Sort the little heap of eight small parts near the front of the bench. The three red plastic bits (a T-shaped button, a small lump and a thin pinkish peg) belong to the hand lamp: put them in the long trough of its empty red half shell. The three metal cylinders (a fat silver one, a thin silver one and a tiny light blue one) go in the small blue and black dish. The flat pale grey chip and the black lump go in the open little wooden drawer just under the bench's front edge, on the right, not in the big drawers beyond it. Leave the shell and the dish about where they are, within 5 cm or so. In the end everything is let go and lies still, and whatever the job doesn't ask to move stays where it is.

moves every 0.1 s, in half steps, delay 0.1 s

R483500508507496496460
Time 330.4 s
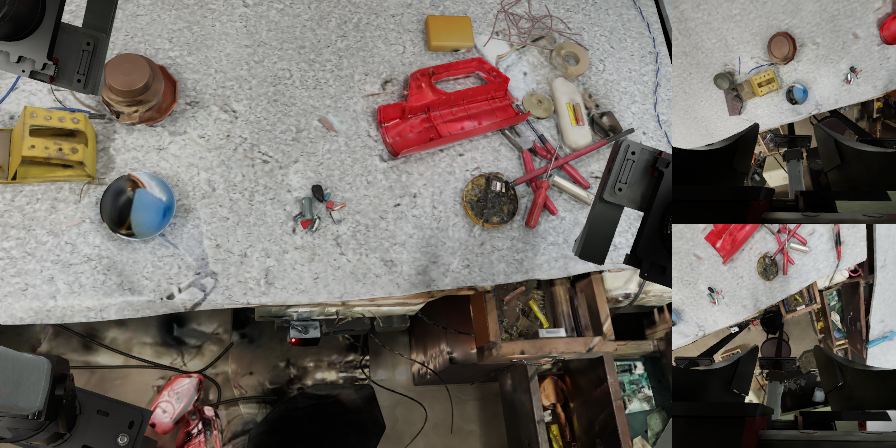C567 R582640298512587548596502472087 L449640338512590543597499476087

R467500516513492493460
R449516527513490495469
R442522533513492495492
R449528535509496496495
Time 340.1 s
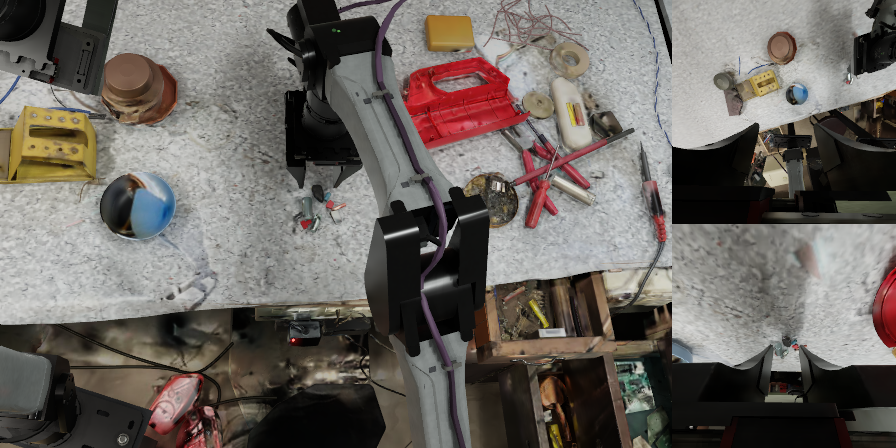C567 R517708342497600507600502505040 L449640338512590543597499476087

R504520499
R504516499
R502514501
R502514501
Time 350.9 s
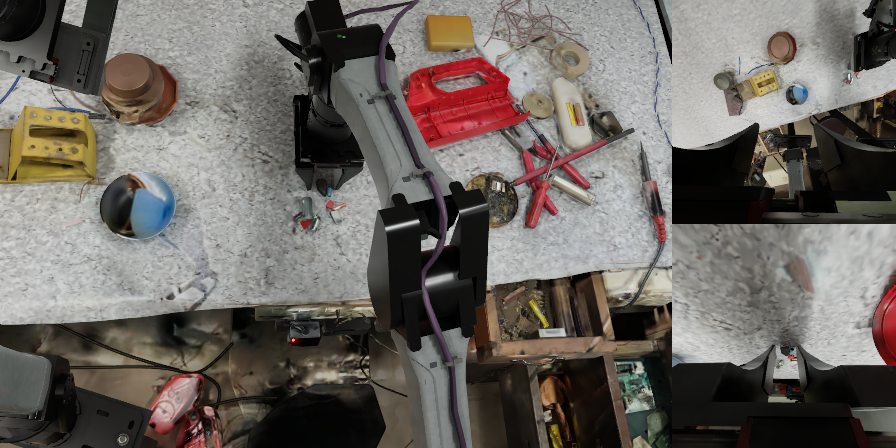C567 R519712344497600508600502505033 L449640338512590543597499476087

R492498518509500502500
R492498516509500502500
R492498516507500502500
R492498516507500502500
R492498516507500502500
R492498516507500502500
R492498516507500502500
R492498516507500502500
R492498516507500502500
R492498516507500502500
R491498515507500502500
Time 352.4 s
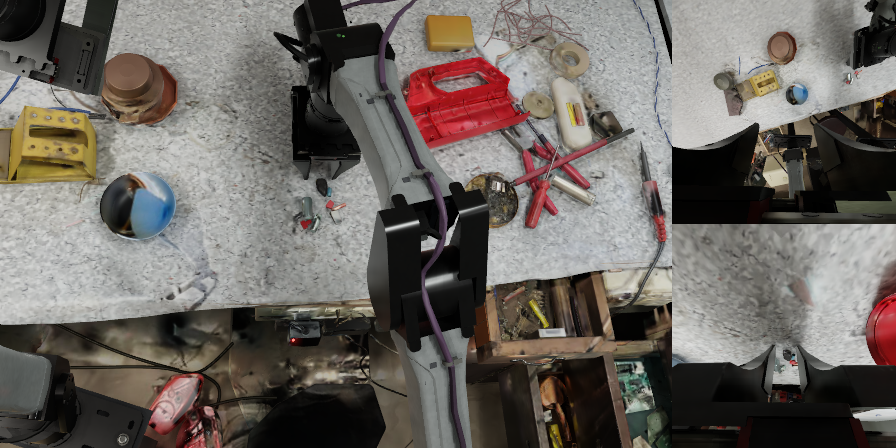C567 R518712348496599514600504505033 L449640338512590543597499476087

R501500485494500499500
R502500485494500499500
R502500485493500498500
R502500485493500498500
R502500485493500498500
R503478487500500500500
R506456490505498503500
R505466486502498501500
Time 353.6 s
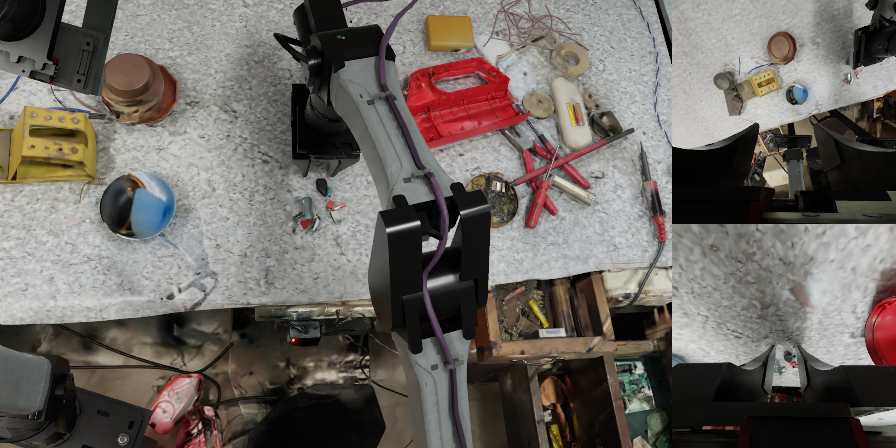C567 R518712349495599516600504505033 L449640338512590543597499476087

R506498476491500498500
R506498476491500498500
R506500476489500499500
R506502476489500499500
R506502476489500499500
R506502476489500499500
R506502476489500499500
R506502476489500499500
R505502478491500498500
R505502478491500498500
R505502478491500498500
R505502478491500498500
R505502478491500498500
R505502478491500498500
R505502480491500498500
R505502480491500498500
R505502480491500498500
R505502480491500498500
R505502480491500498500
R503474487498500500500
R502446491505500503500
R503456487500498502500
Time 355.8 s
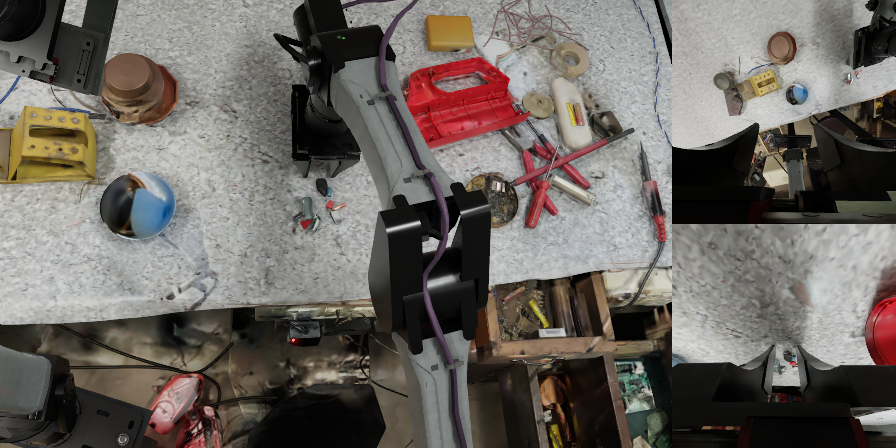C567 R518712348496599515600504505033 L449640338512590543597499476087

R502462491498498500500
R501468498500498500500
R500474502500498502500
R499480506500498502500
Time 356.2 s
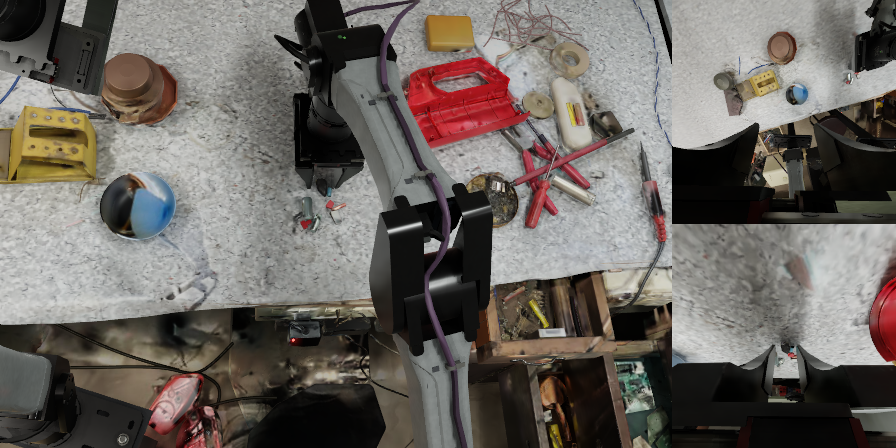C567 R519711344497600509600502505033 L449640338512590543597499476087

R495486514
R495494520507500502500
R495504520507500502500
R494508518505500503500
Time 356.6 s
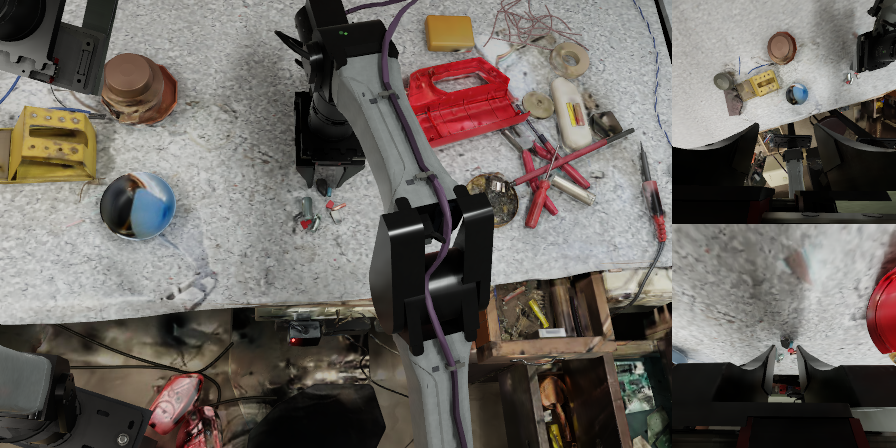C567 R519709343497600509600502505033 L449640338512590543597499476087

R494508518505500503500
R494508518505500503500
R494508518505500503500
R494508518505500503500
R494506518507500502500
R494500518507500502500
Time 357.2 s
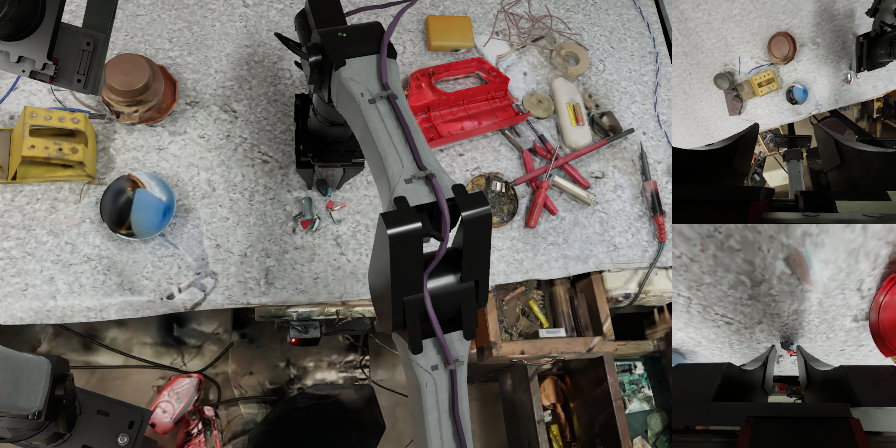C567 R519710343498600507600502505033 L449640338512590543597499476087

R495494520509500502500
R496494517509500502500
R496494517509500502500
R496494516507500502500
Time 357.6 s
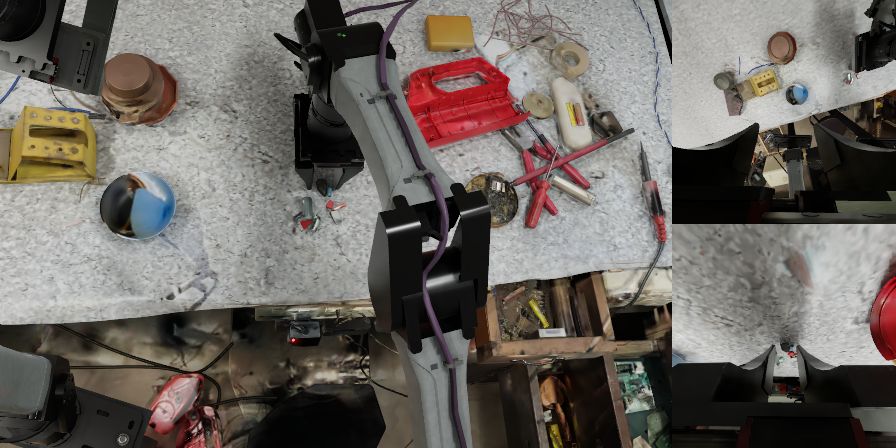C567 R519711344498600508600502505033 L449640338512590543597499476087

R495494514507500502500
R495494514507500502500
R497494513507500502500
R497494513507500502500
R497494513507500502500
R497494513507500502500
R497494513507500502500
R499494511
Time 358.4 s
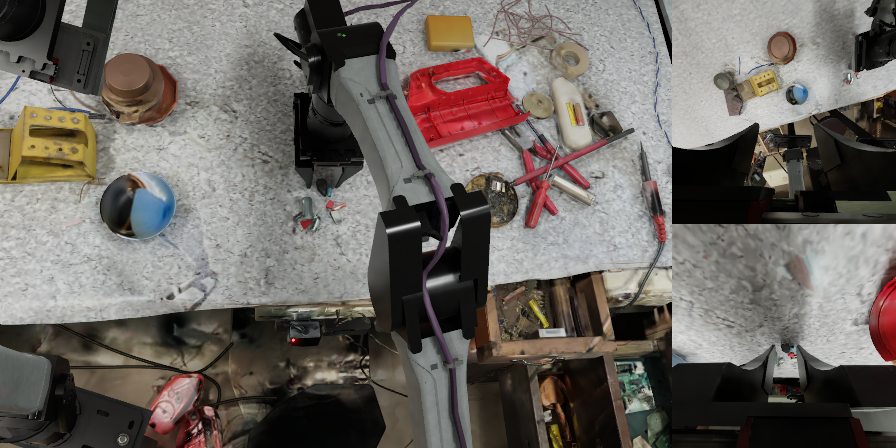C567 R519711344497600509600502505033 L449640338512590543597499476087

R498494509
R499494504
R501494504
R500494502
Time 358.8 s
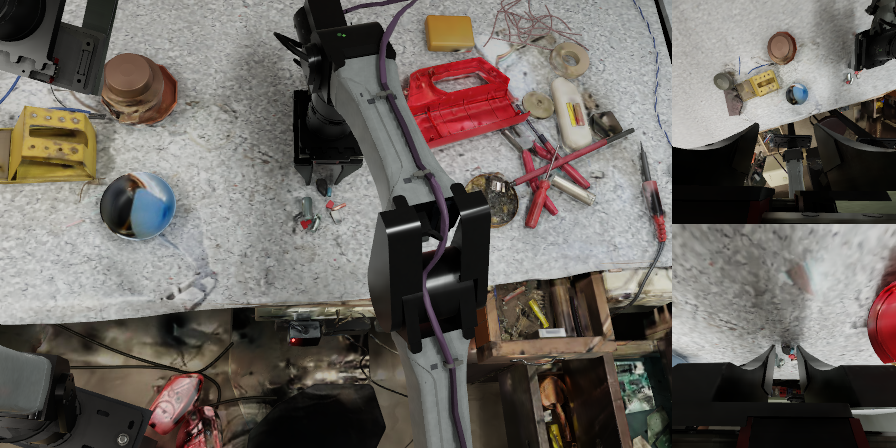C567 R519711345497599511600503505033 L449640338512590543597499476087

R500494502
R500494502
R500494502
R500494502
R500494502
R500494502
R500494502
R500496508504500501500
R498496515
R499502513
R498506509
R500516502498498499500
R501522498
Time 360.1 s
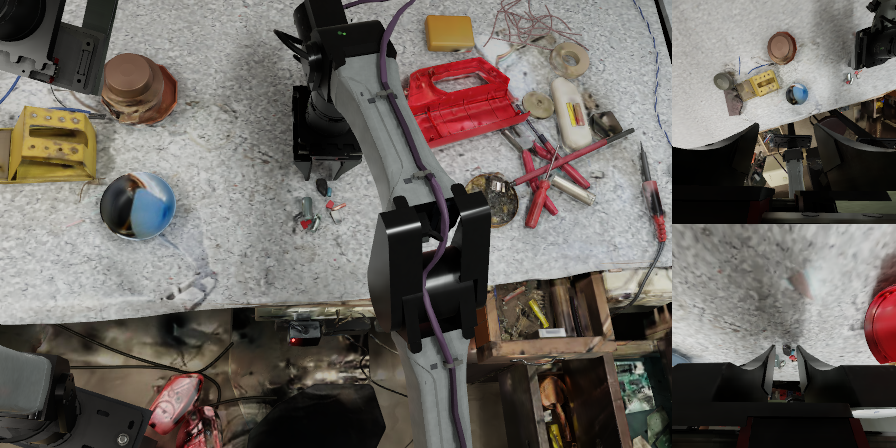C567 R518710347496599513600503505033 L449640338512590543597499476087

R503522497
R502512500
R502506500
R501506498
R502506500
R502506500
R502506500
R502506500
R502504500
R502504500
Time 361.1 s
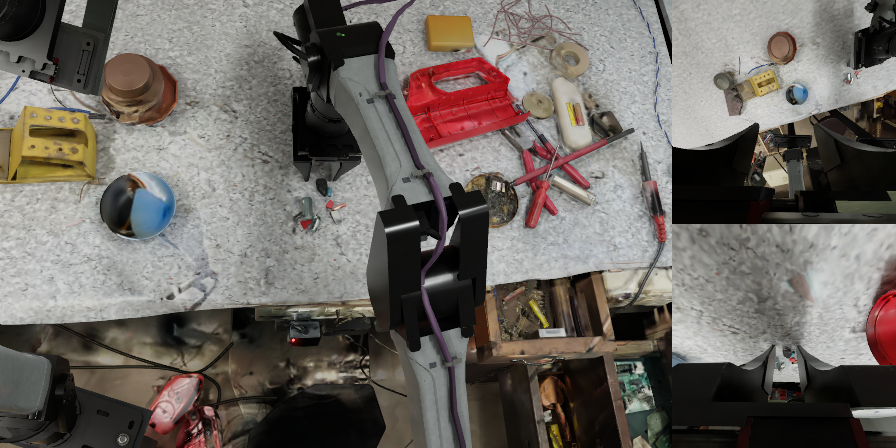C567 R518711347496599512600503505033 L449640338512590543597499476087

R501504498
R503504495
R503504495
R503504495
R503502495
R503502495
R502502493498500499495
R502502491498500500495
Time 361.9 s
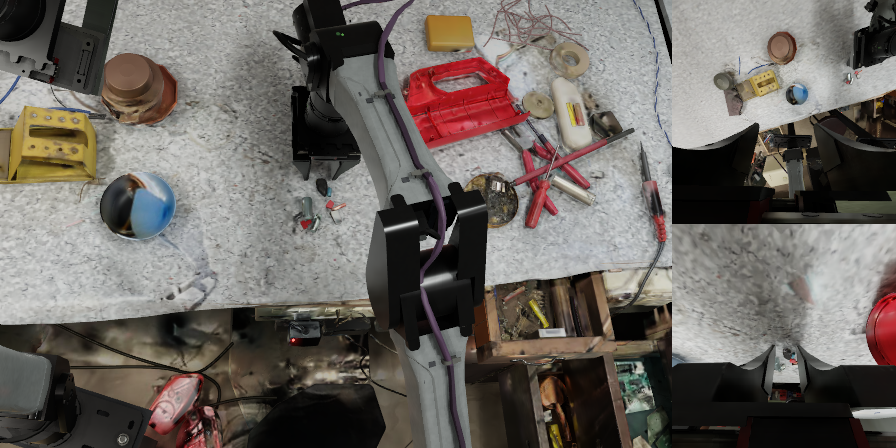C567 R518712347496599513600503505032 L449640338512590543597499476087

R502502491498500500495
R502502491498500499495
R502500493500500500495
R501500494500500500495
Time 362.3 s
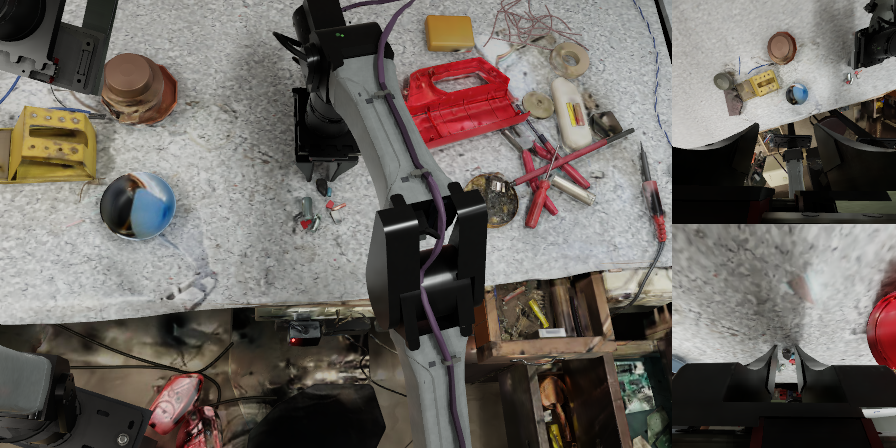C567 R518712347497599512600503505025 L449640338512590543597499476087

R501500494500500500495
R501500494498500500495
R498500492499500502495
R498500492499500502495
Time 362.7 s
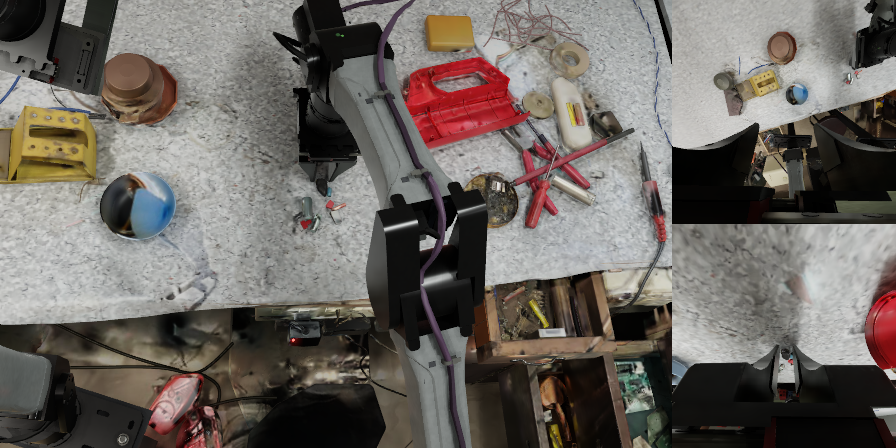C567 R519712347498599512600502505019 L449640338512590543597499476087

R499500494499500502495
R497500495499500502495
R497498495499500502495
R499500494499500502495
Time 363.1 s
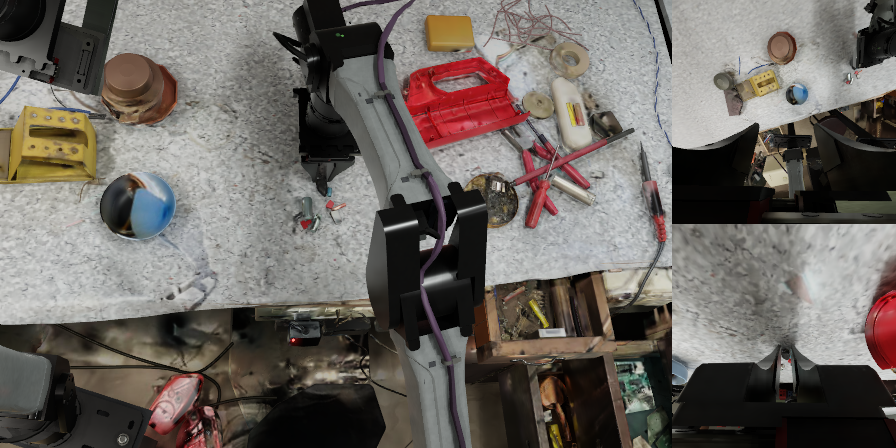C567 R519712347498599512600502505014 L449640338512590543597499476087

R499500494499500502495
R499500494499500502508
R498480492
R500462490
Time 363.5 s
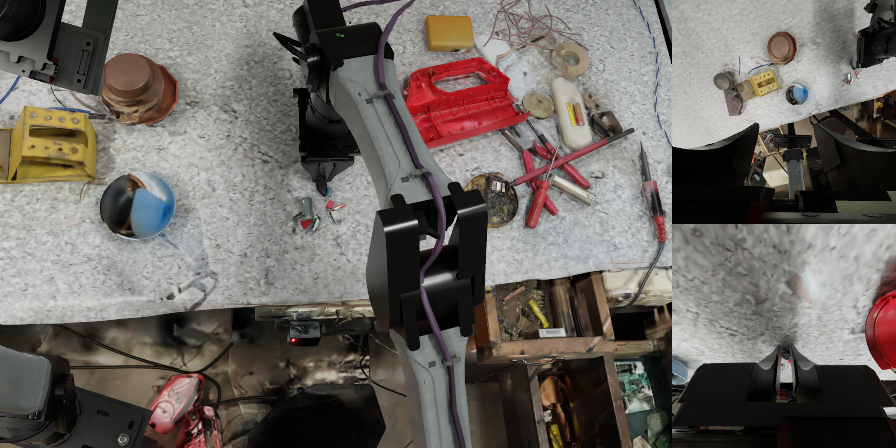C567 R519712347497599512600502505014 L449640338512590543597499476087

R500442490
R501424489
R503422489
R506432482498500499500
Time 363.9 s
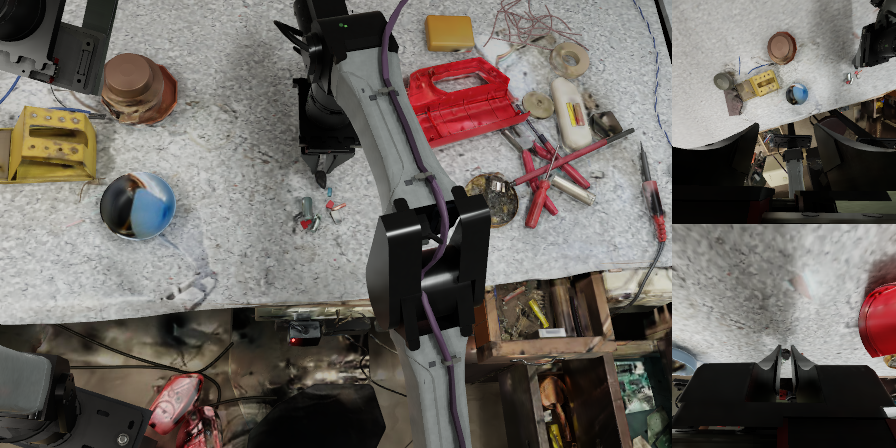C567 R518706348496599514600504505014 L449640338512590543597499476087

R507462478
R507486480493500498500
R505496486
R503496489
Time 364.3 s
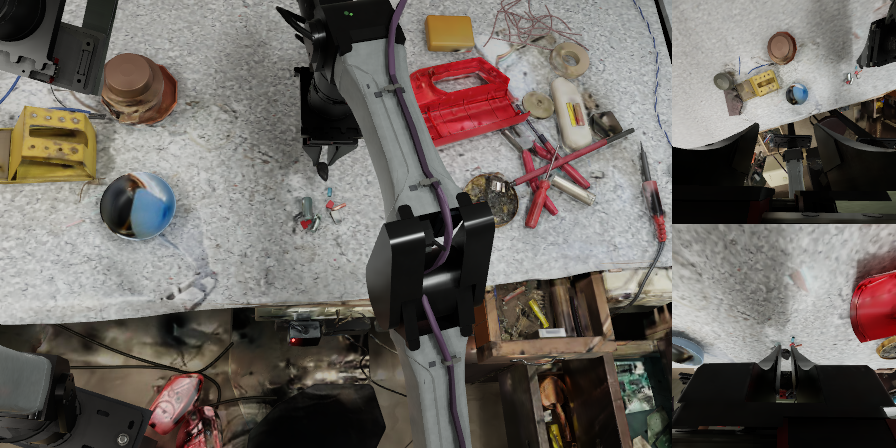C567 R518701348496599515600504505014 L449640338512590543597499476087

R503496489
R503496489
R503496489
R503496489
R503496489
R503496489
R504496491
R502496493
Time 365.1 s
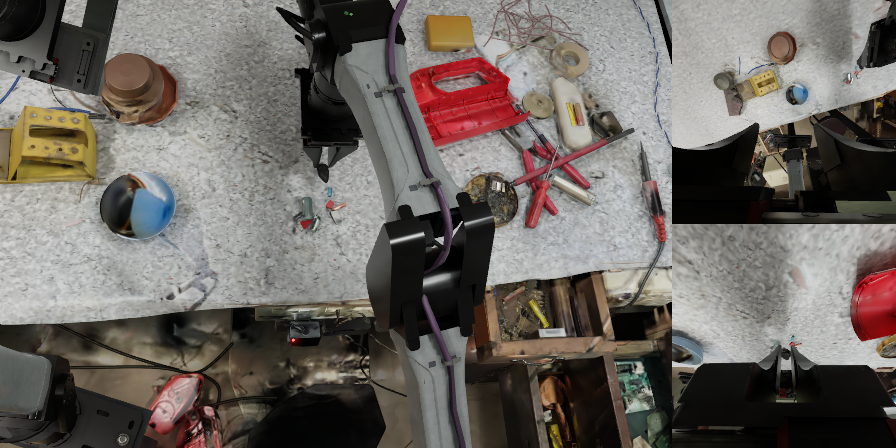C567 R518701347496599513600503505014 L449640338512590543597499476087

R501496498
R502496500
hold
R500496502
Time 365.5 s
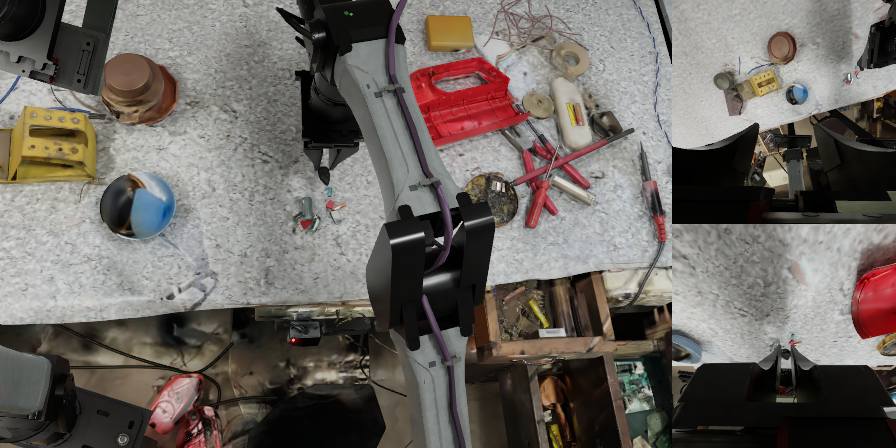C567 R518701346496599512600503505014 L449640338512590543597499476087

R500496502
R500496502
R500496502
R500496502
R500496502
R500496502
R526478498513498501500
R554458493525494502500
R572456484530492505500
R578444506544492510500
R571454520546494511500
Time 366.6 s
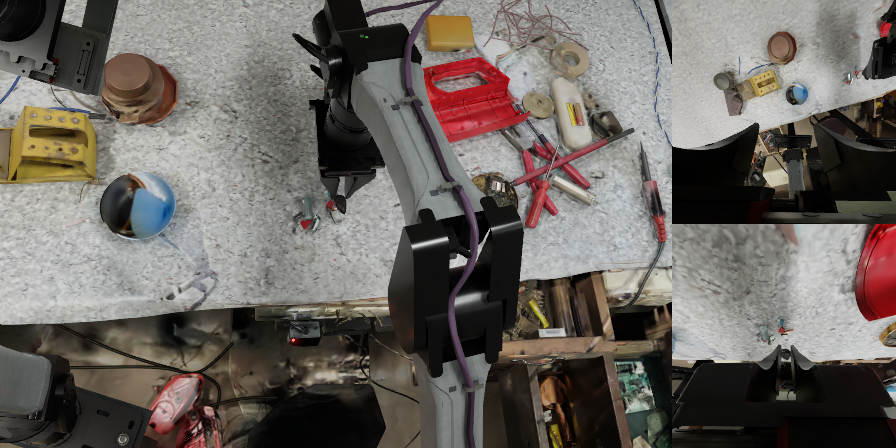C567 R526701336497600509600502507014 L449640338512590543597499476087

R567474514539492509500
R565486507534490506500
R570486501534490504500
R551478514532492503500
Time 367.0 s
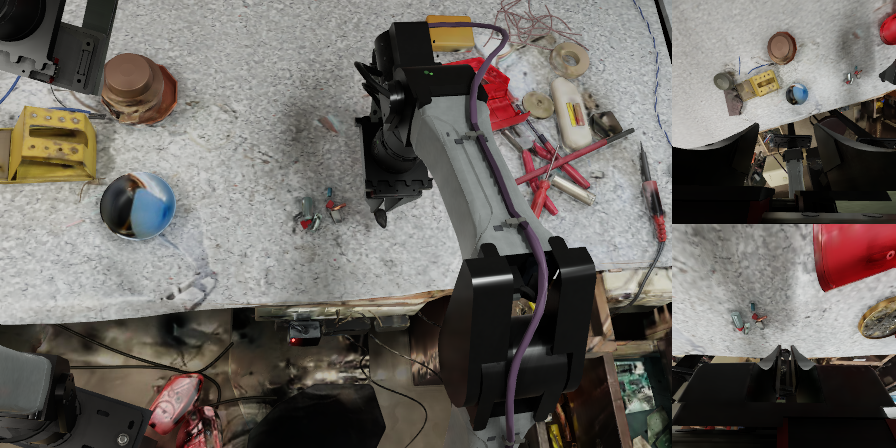C567 R538700331495598517600504509014 L449640338512590543597499476087

R553472516533492502500
R559474512533490502500
R572480492531492501500
R559476504529494501500
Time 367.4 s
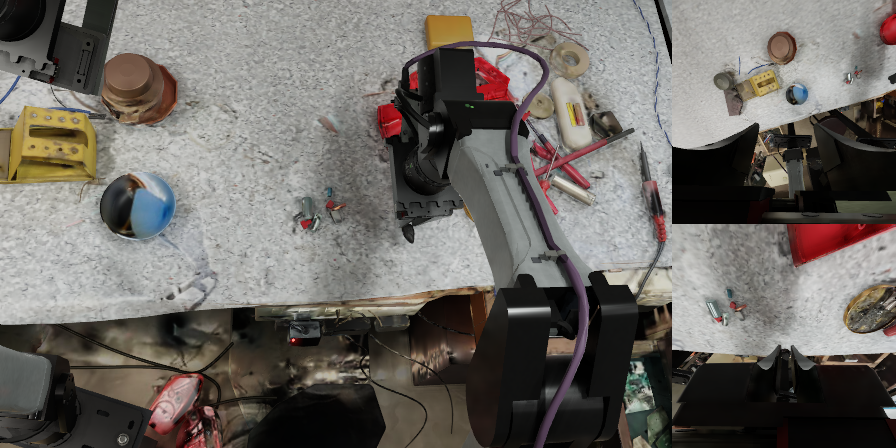C567 R547700327493597523599504511014 L449640338512590543597499476087

R558474508531492501500
R561476506531490499500
R572480491529490499500
R560478502528492497500
